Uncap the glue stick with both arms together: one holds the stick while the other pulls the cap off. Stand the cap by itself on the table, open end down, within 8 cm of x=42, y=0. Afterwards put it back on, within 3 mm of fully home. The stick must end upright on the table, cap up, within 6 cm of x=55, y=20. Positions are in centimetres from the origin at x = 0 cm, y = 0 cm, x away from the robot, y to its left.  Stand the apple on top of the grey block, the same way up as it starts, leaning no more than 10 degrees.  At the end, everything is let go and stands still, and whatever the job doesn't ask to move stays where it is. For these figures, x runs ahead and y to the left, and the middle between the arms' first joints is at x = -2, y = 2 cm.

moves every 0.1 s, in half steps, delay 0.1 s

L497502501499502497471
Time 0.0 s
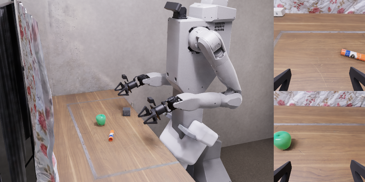C520 R464690755412535469466498594089e615679804 L508689639412536468465499594089e657678697

R500500504 L492504504498506495470
R500500504 L484510509493514489483
R499498504 L475512510488520485500
R499498504 L468514512486526480500
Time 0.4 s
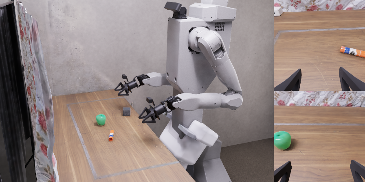C520 R464690755412535469466498594089e615679804 L507690640413539471470504595058e656679693

R499498504 L464516510485528477500
L462514510483530477500
L463514508481530476500
L465514508481530476500
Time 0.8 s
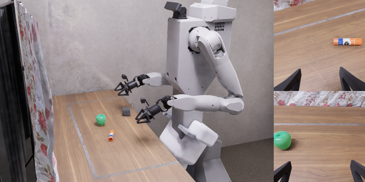C520 R464690755412535469466498594089e615679804 L501694644415551484491517598058e652680675

L464514506483530477500
L464512506482530479500
L463512503480528478500
L463512503481528476500
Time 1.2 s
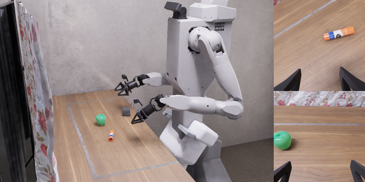C520 R464690755412535469466498594089e615679804 L495698648422563495516528595058e644679653

L463512501481528476500
L461508496480528478500
L462506494480528478500
L458508497480528478500
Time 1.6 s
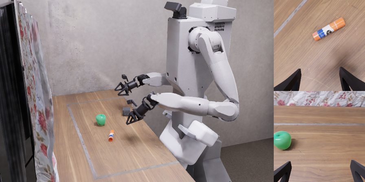C520 R464690755412535469466498594089e615679804 L489701652433575502540533586058e632674634

L458508497479530475500
L456510499477532475500e397458426
L454510498478534473500e387454431
L449512498477534470500e379450436
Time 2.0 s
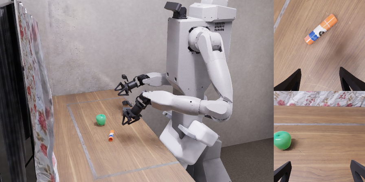C520 R464690755412535469466498594089e615679804 L484705654445583505558535573058e618668622

L449512500475536469500e370446442
L444512501474540467500e363442450
L442512502471542464500e355442459
L438512501469544463500e349440470
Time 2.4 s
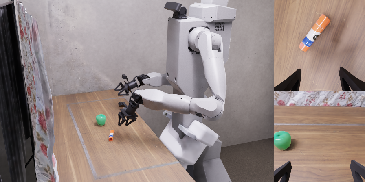C520 R464690755412535469466498594089e615679804 L479708657457590505574532559058e604663616

L435514502467546462500e343442481
L435514504468548460500e341444493
L431512509466550458500e337446508
L430512510466550458500e337450519
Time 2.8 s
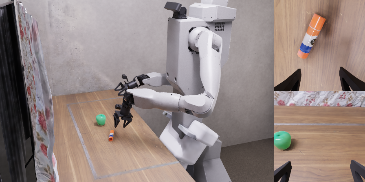C520 R464690755412535469466498594089e615679804 L475712658471596501587526541058e589658613

L428510510466550460500e340450530
L431510509467548462500e350452537
L435508508472542466500e366456540
L447502506479530475500e398464533
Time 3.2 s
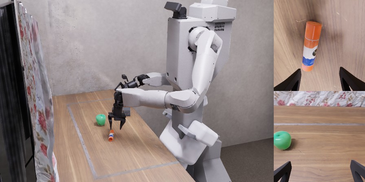C520 R464690755412535469466498594089e615679804 L468716660490599492598511516058e571653616

L458500504486518486500e432474524
L473500503494508493500
L487508500498506495500
L495516496496504494500
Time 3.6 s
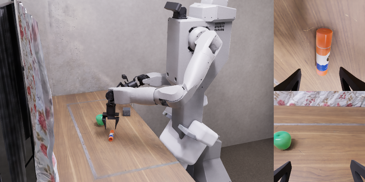C520 R464690755412535469466498594089e615679804 L461717662497599485600504502058e558649621

L498512499
L498508499
L495508502e488488498
L497510501e488486498
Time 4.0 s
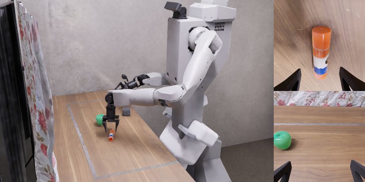C520 R464690755412535469466498594089e615679804 L462721660499598482600501501058e557649622

L497502497
L494496493
L495496496
L497496497
L496496499
L496496499
L496496499
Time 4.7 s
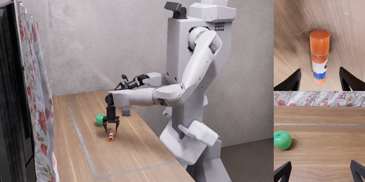C520 R464690755412535469466498594089e615679804 L462722661500598482600500500058e556647621

hold
hold
hold
hold
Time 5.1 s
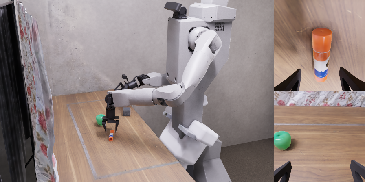C520 R464690755412535469466498594089e615679804 L461722660500598482600500500058e556647622

L502508501501502498496
L503514499
L503526497
L504536495
L508538496
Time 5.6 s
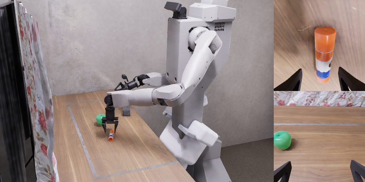C520 R464690755412535469466498594089e615679804 L460724659499598482600501500055e556648622

L511538500
L508526503
L505514504
L505508504502502501460
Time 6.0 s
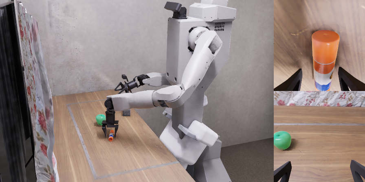C520 R464690755412535469466498594089e615679804 L461729658500598482600500501055e556649623

L503506503502502501460
L508506503501502498460
L508506503501502498474
L506504502501502498474
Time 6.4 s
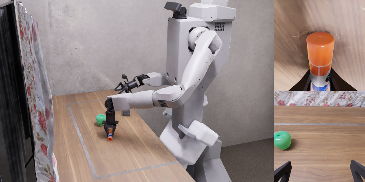C520 R464690755412535469466498594089e615679804 L461729659499598482600501500026e557650624

L504504501501500498474
L504498501
L504492501
Re497500509 L504482500506498502490
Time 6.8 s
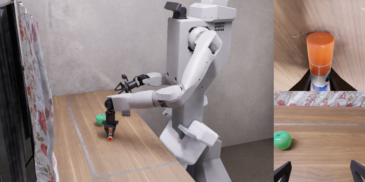C520 R464690755412535469466498594089e615679804 L461729659499598483600501500026e557650623

Re496500511 L503474499511498504490
R501500492502496501466 L505474491521494506490
R503500480503492499466 L506478483527490508490
R505502453505482498479 L514486480533490510490
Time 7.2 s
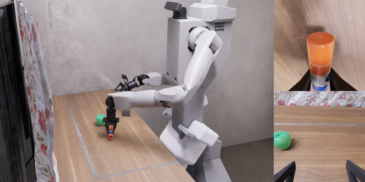C520 R464690755412536468465497594066e614679806 L461724661497600495600503502026e561650621

R505500434506474496500 L521494482535490509490
R503496422508470496500 L522498487534490506490
R501498428510472497500 L519500488528492506490
R501498439507474498500 L514498492521494506490
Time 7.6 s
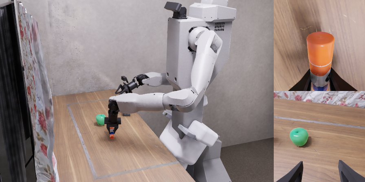C520 R466690741420540455449495586053e608680810 L464722658490598518599508511026e571652616

R501500439508474496500 L512494496523494506490
R503502433510474497500 L510492495527494508490
R503498435507476498500 L510494491523494506490
R500496436507474498500 L513500488522492504490
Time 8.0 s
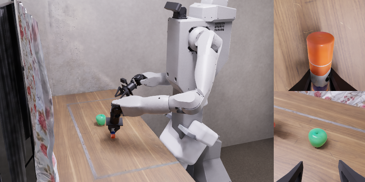C520 R468690727431544443434493575053e597682815 L465720658484592535598511517026e578655614

R501502434508472496500 L512496492526492505490
R498500442509476499500 L509494493525494507490
R498496437507476498500 L513498488523494506490
R501498432508474496500 L513498488526492505490
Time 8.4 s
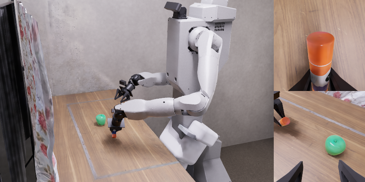C520 R469691714443549434421491561053e584684816 L466718658478583551597512523026e584657613

R499500438508476496500 L510500489524492505490
R494494440509476499500 L513502488521492506490
R499498434509474499500 L512502490525492507490
R498498437507476498500 L512500492524494505490
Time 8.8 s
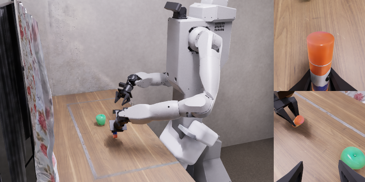C520 R472691700458554427411491545053e570684815 L468716656471572563595511530026e590659614

R495496438507476498500 L513504488524492505490
R498498435507474498500 L510502489525492507490
R497498439507476498500 L510502489523492506490
R493494438507476498500 L514508490524494505490
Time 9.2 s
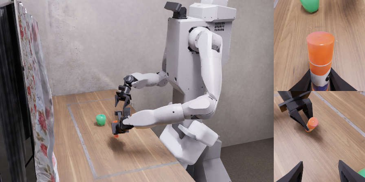C520 R474692687474558423404492527053e554683811 L470716655465558574592510537026e595661615

R496498435509474499500 L511502493528494506490
R495498438507476498500 L508500490523492506490
R490492439507478498500 L510502495524492505490
R495496432507476498500 L513502499528494506490
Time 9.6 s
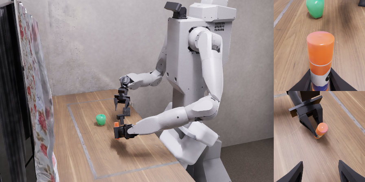C520 R475692675490563423401494508053e540681804 L472716651458543580590507544026e599664617

R497494433506476500500 L509500499525494507490
R500490430505476498500 L508504495521494506490
R498492431505476498500 L508502496519496505490
R496494437505478498500 L505500498518496504490
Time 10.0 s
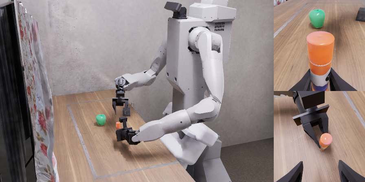C520 R477693662505567426401497490053e527677796 L474715651453527584588503548026e601666620

R494490457502486501500 L503500499510498502490
R495492466502490501500 L502500501506498502490
R501500468503488499500
R503506469505488498500 L498496499504498501490
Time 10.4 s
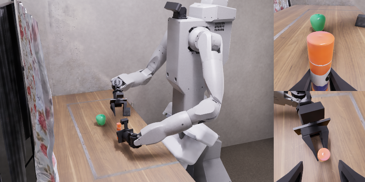C520 R476692654513569428402498480053e519673787 L474715650451521585587501550026e602668622

R500496470503490499500 L499498502504500501490
R496492475500492500500
R496496482500494500500 L500498500504500501490
R502502484503494499500
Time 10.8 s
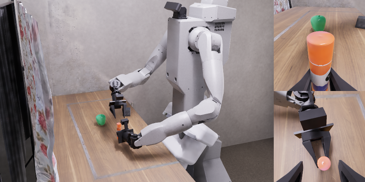C520 R477692649519570431404499473053e515670782 L474715650451519585586501550026e602668622

R504502484503494499500
R502498482500494500500
R499496485
R498498493
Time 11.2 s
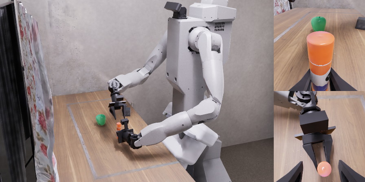C520 R477692646522570432405500470053e514669779 L474715650450518585586501550026e602668623

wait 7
R500504500
R498510499
R498522499
R500530500
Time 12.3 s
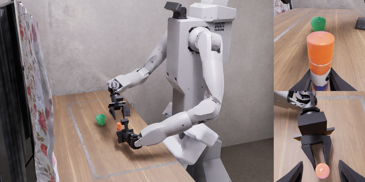C520 R477693646522570432405500469053e513669779 L474715650450518585586501550026e602668623

R502536501502500501492
R502542501503500499492
R502540501501500498494
R503536499
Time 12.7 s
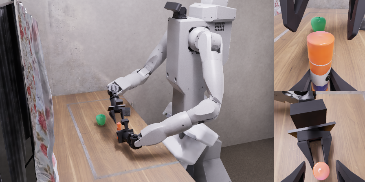C520 R476700646522571433405500469045e514669778 L474715650450518585586501550026e602668623

R504526500
R504518500
R503508499500500500460
R503504499500500500460
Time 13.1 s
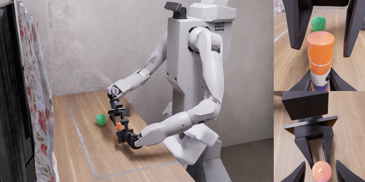C520 R476703646523570433405501469038e515670778 L474715650450518585586501550026e602668623

R503502499500500500469
R503502499500500500474
R503502499500500500474
R503500499500500500474
R503496499500502500490
R503492499500506500490
R501480498500512500490
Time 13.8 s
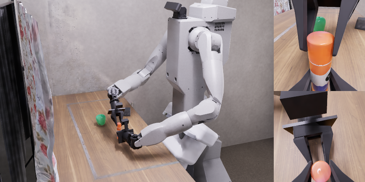C520 R476704646522571433405500470026e516671778 L475715650451518585586500550026e602668623

R505470498498516499490
R505458498498520499490
R505450498498522499490 L501506498
R506446496496520499490 L500508494
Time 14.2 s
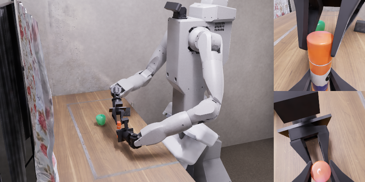C520 R475701647511572432401499483026e520673779 L474713651451515586587501549026e602669623

R510438491494516498490 L499510491
R513442488492510497490 L502516488495498496490
R514444486492506497490 L505522487496496494490
R514450486491500495490 L506526485496496494490
